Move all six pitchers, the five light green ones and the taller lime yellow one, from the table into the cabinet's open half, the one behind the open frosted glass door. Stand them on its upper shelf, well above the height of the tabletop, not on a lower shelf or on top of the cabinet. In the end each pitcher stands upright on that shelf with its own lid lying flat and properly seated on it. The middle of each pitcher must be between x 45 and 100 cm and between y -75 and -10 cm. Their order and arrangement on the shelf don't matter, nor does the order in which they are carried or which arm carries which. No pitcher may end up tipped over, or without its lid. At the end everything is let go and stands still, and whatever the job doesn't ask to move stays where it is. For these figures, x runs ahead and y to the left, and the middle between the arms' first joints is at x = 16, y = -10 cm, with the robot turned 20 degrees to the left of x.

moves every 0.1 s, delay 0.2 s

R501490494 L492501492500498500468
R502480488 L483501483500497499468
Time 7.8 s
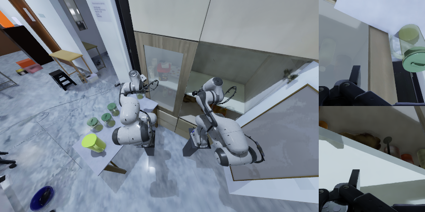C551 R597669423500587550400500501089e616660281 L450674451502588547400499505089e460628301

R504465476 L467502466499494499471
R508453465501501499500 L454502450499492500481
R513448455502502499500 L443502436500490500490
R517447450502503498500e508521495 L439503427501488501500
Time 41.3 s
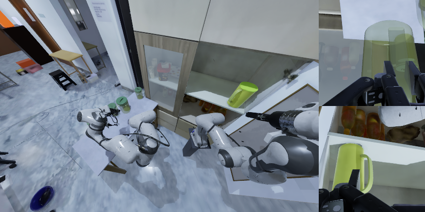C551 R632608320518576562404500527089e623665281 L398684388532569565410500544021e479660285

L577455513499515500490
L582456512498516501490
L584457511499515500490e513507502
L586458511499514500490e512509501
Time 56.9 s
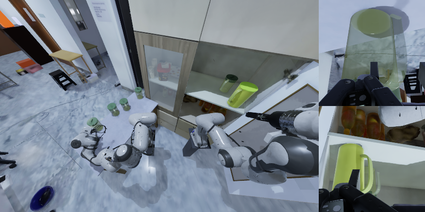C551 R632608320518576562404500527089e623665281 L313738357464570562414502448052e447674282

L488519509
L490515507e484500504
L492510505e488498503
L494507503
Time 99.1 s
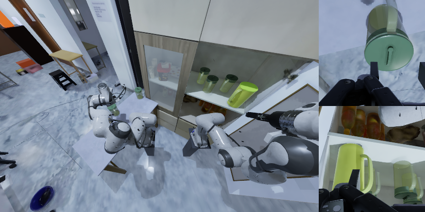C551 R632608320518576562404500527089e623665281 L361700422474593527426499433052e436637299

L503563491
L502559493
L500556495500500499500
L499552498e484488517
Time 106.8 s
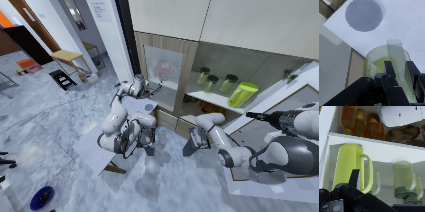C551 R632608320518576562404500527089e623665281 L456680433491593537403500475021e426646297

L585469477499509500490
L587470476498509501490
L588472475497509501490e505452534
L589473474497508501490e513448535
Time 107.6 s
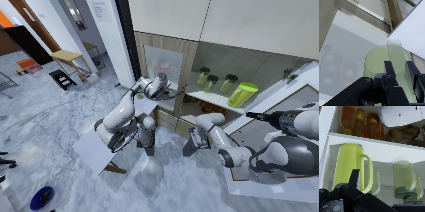C551 R632608320518576562404500527089e623665281 L507664414501592540400501501021e422635308

L598477477497508501490
L601478479497508500490e553446541
L604479483497508499490e560448543
L606479487497507499490
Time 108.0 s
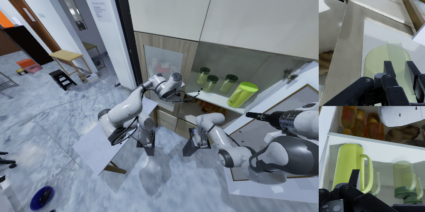C551 R632608320518576562404500527089e623665281 L532658403504592539401499513021e429623316

L605479499498505499490
L605479510497503499490
L597481532
L590482551498497499490
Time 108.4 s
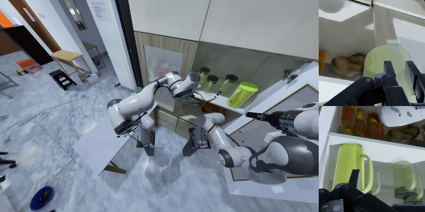C551 R632608320518576562404500527089e623665281 L562652394509592538403499525021e446611327

L575485570498493499490
L564488581499491498490
L552493581499491498490
L543496577499491498490
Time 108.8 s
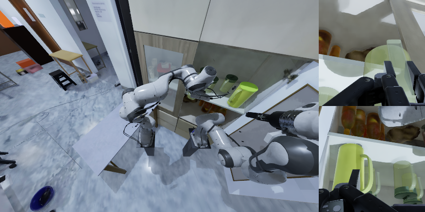C551 R632608320518576562404500527089e623665281 L582648407508592537403498525021e463604343

L535503564499493498490
L529509555499494499490
L521518540500495499490
L516525530501495499490
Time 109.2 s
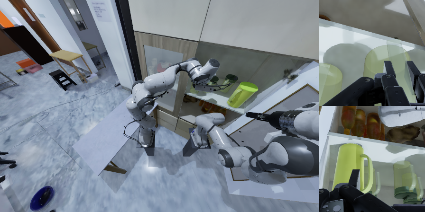C551 R632608320518576562404500527089e623665281 L590649424507593536402499521021e474603357

L512524522501496498490
L510520518502496498490
L507514517503496498490
L505509517504496498490
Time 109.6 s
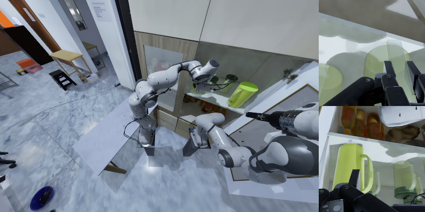C551 R632608320518576562404500527089e623665281 L593655427506594534402499520021e477603363

L505507517503496498490
L504507517503496498490
L504507517503496498490
L504507517503496498490
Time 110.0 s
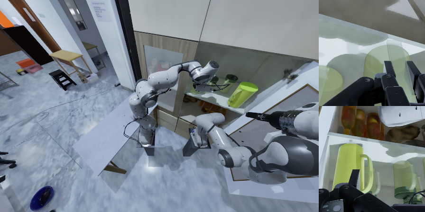C551 R632608320518576562404500527089e623665281 L593655427506594534402499520021e477603363

L504506515502497498490
L503504511
L502503506
L501502502
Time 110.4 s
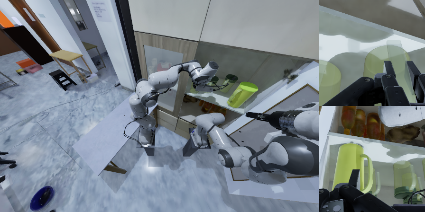C551 R632608320518576562404500527089e623665281 L594656431506593537402500517021e477603364

hold
hold
hold
L500501499500500500531
L500501499500500500531
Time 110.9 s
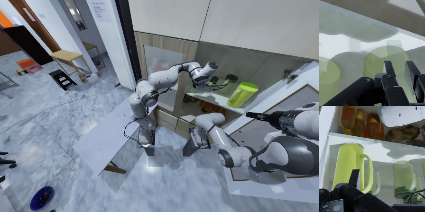C551 R632608320518576562404500527089e623665281 L594657432507593537401500516021e478603365

L500501499500500500532
L500500499500500500523
L500499499500500500514
L500498499500500500505
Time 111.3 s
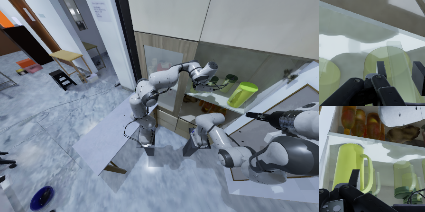C551 R632608320518576562404500527089e623665281 L594657432506593537401500516042e478603365

L500498499
L500498499
L500498499
L500498499
L499498499
hold
L499498500
L499498500
hold
L495494491
L491489483
L477487478
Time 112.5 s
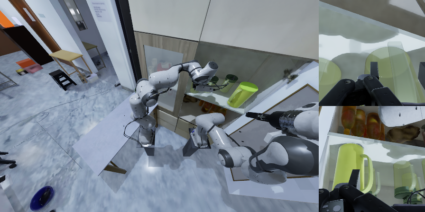C551 R632608320518576562404500527089e623665281 L595657432507593537401501517052e477603364

L462487475500499501500
L440496485501499501500
L421504497
L408513511502499501500
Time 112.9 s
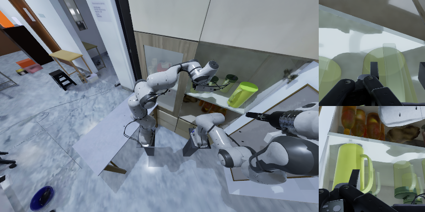C551 R632608320518576562404500527089e623665281 L591652427507592538401501516052e474603359

L404519520
L405525525502500498470
L407529526502501498470
L409530526502502497473
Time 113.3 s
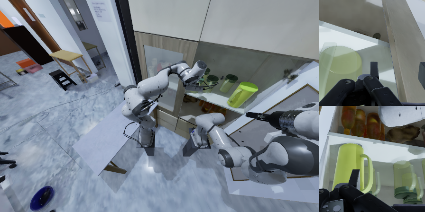C551 R632608320518576562404500527089e623665281 L567653432504591540401498513051e462604344

L412530525501503497482
L413530524501503497492
L415529523501503497500e471523462
L416529523501504498500e476522464
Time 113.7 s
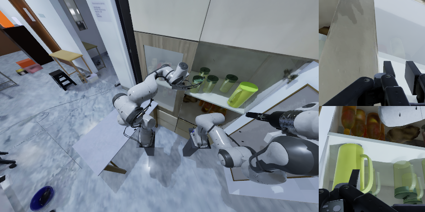C551 R632608320518576562404500527089e623665281 L540659443503590543401498512022e451608332

L415529525502504498500
L415529526502504498500
L415530527502504499500
L415531526503504500500
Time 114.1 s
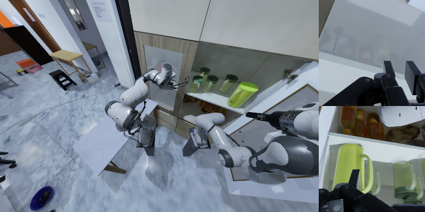C551 R632608320518576562404500527089e623665281 L514666452505590543401500513022e444612325

L417531526503504500500
L418533525503504500500
L419534526503504500500
L421537527503503500500
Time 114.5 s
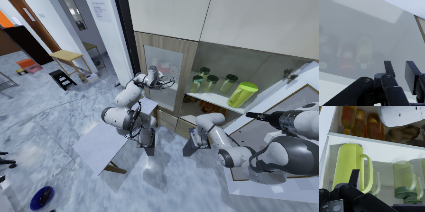C551 R632608320518576562404500527089e623665281 L488674461507590544401501514022e441615321

L423539528504503500500
L426543532505503500500
L427547534505503501500
L433549535506503501500
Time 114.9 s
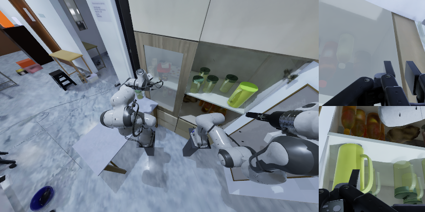C551 R632608320518576562404500527089e623665281 L460684470509587548401502516022e439614323

L439549535507503501500
L450544532506502501500
L461540529506502501500
L473530524505502501500
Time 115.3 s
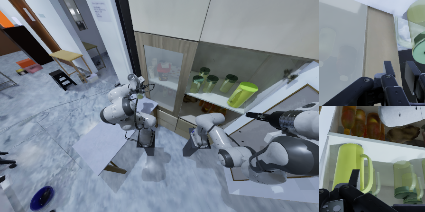C551 R632608320518576562404500527089e623665281 L440697479510584554401502517022e437610333

L479522520504502500500
L487513515
L492506510
L495502507
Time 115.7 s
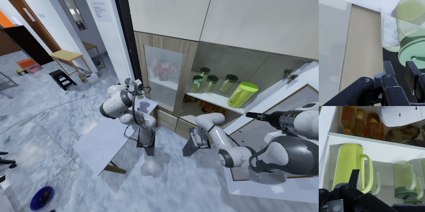C551 R632608320518576562404500527089e623665281 L434704484511581557402501518022e434609342

L497501505
L497502504
L497502503
L498502502
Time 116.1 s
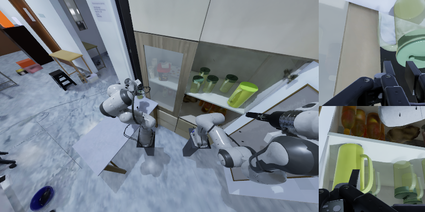C551 R632608320518576562404500527089e623665281 L433705485511581557402501519022e433608344

L499502502
hold
hold
hold
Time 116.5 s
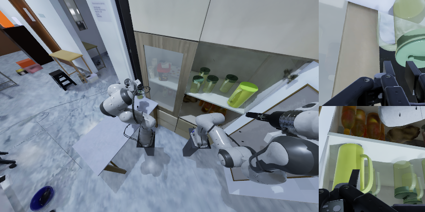C551 R632608320518576562404500527089e623665281 L432705486512581558402501519022e433608345

hold
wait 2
L501505501501500500500
L503512504
L505521507503500500500
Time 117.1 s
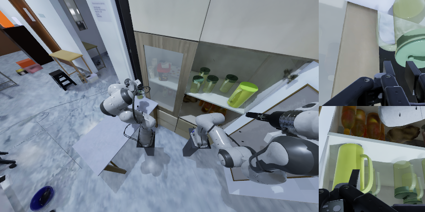C551 R632608320518576562404500527089e623665281 L432706486511581558402500519022e433608346

L507529508503500500500
L508532507503500500500
L508531507503500500500
L508527506
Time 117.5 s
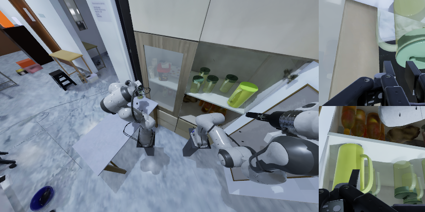C551 R632608320518576562404500527089e623665281 L433711489512579561402500519022e431607353

L508525506502500499500
L507523505502500499500
L507522505502500499500
L507520505502501499500
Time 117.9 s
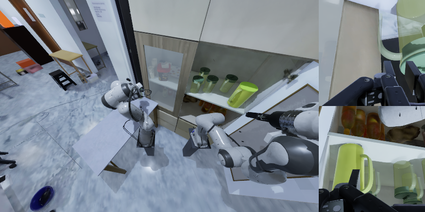C551 R632608320518576562404500527089e623665281 L434718492511577563402500518022e429608361

L508519506502501499500
L507519507
L508518508502500499500
L508518509
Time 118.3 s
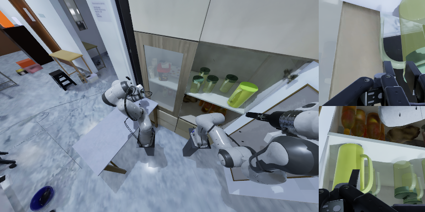C551 R632608320518576562404500527089e623665281 L435724494512575565402499519022e426609369

L509519509502500498500
L509520509502501498500
L510520510502501497500
L512521511501501496500
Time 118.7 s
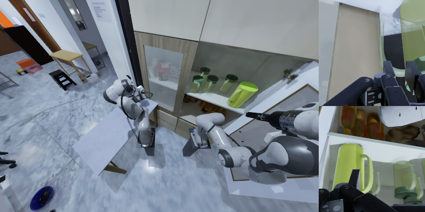C551 R632608320518576562404500527089e623665281 L435729497510574566402497518022e425611377

L513522512501501495500
L513523513501501495500
L513524514501501495500
L513525514501501495500
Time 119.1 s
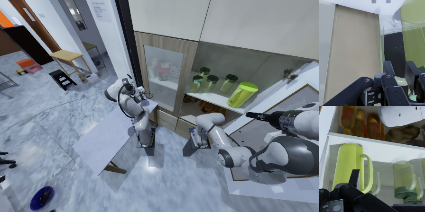C551 R632608320518576562404500527089e623665281 L436734500510573567402496518022e423615385

L513525514501501495500
L513524514501501496500
L512524514501501496500
L512522514500501496500
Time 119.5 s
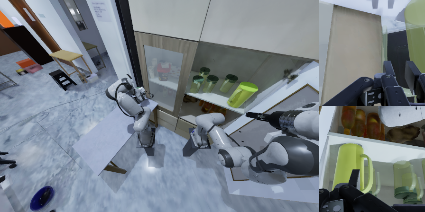C551 R632608320518576562404500527089e623665281 L437739504510573568402497518022e420619391

L512521513500501496500
L511519512500501496500
L510518510500500496500
L509516508500500496500
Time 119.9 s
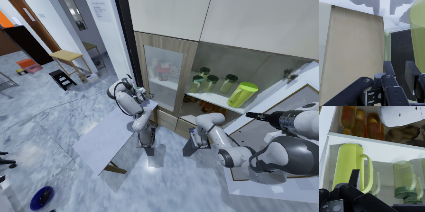C551 R632608320518576562404500527089e623665281 L438743507511572568402497519022e418623396

L509514506500500496500
L508512504500500496500
L508510502499500497500
L508509501499500497500
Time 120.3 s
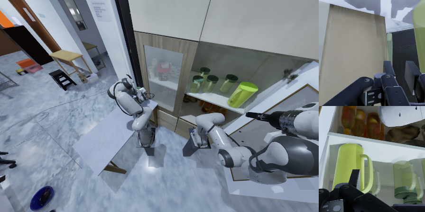C551 R632608320518576562404500527089e623665281 L438745510511572568402497519022e417625399

L508508501499500497500
L508507501500500497500
L507507500500500497500
L504506500
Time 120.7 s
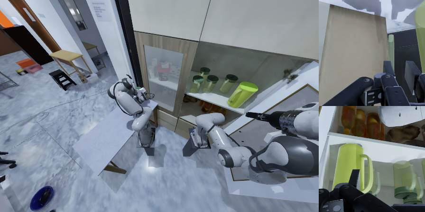C551 R632608320518576562404500527089e623665281 L439746510511572568402498519022e417626400

L502503500
hold
hold
L500498499
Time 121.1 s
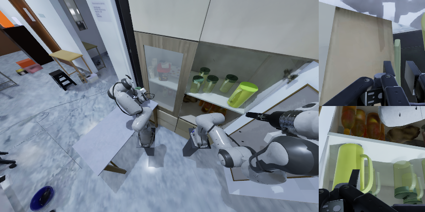C551 R632608320518576562404500527089e623665281 L440748510513572568402501518022e415628401

L500498499
L500498499
L500498499
L500498499
L500498499
L500498499
L500498499
L500498499500501500478
L500498499500501500478
L500499499500501500481
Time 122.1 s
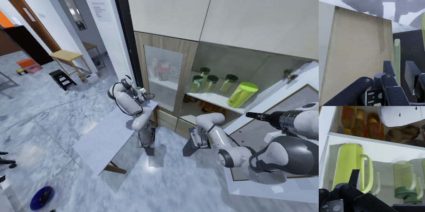C551 R632608320518576562404500527089e623665281 L440748510513572568402500518021e415628401

L500499498499500500491
L501500498499500500493
L501500498499500500493
L501500498499500500493
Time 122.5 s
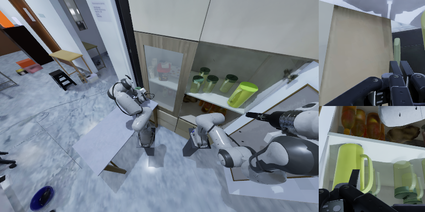C551 R632608320518576562404500527089e623665281 L440748510513572569402500519008e415628401

L501500498
L501500498
L501500498
L501500498
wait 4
